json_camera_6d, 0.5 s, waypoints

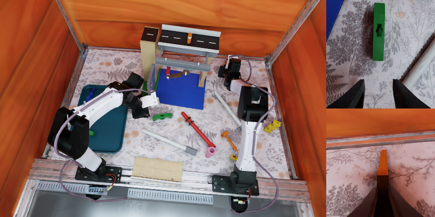R 375 -243 1180, 12 -50 86, 99 15 -5, 13. L -76 22 941, 42 38 82, 22 84 -50, 33. Camera 940, 2 -47 -88
{"right": {"position": [0.375, -0.243, 1.180], "rotation": [0.102, -0.854, -0.510, 0.988, 0.148, -0.050], "gripper": 0.013}, "left": {"position": [-0.076, 0.022, 0.941], "rotation": [0.881, -0.390, -0.268, 0.217, 0.837, -0.502], "gripper": 0.033}}

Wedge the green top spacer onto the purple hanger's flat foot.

{"right": {"position": [0.412, -0.212, 1.082], "rotation": [-0.122, -0.752, -0.648, 0.991, -0.128, -0.037], "gripper": 0.000}, "left": {"position": [-0.034, 0.001, 0.864], "rotation": [0.721, -0.512, -0.467, 0.170, 0.784, -0.597], "gripper": 0.033}}
